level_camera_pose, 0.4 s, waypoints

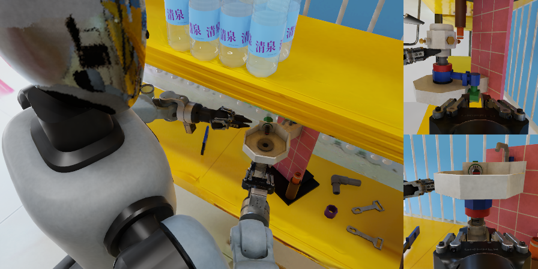R 186 764 620, 23 21 95, 97 0 -24, 33. L 148 694 731, 89 -15 -43, 44 1 90, 21. Camera 924, 0 71 70, 100 0 0
R546691405523521595597500476033 L537674433589485457544501590021

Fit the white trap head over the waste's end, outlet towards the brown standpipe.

R547690405524520595597500476022 L537674433589485457544501590020
